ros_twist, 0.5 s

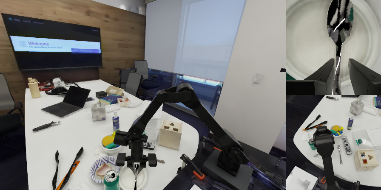R 298 228 55, -4 3 -100, -65 -76 1, 16. Camera -33 505 612, 70 -63 -34, -66 -75 4

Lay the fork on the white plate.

twist: {linear: {x: 0.064, y: -0.167, z: 0.047}, angular: {x: -0.02, y: 0.02, z: 1.60}}
gripper: {position: 0.022}
